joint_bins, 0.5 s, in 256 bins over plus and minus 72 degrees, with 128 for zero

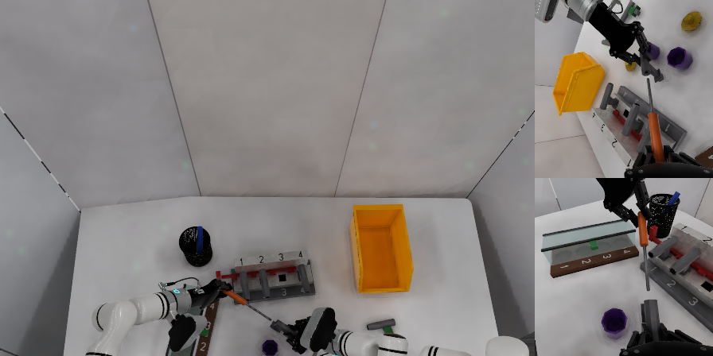R joints 38 89 -157 -92 -146 -22 204, 319 -11 63, 31 57 -76, 87 -50 -2, 18. L joints -21 -95 96 72 96 63 -32, 411 150 130, 34 -63 -70, -42 56 -71, 15. Camera 56 58 1359, 48 -2 -88, -3 -100 0

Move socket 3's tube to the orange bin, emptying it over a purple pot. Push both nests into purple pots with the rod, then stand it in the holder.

128 128 128 128 128 128 128 0 129 127 126 129 130 129 128 0
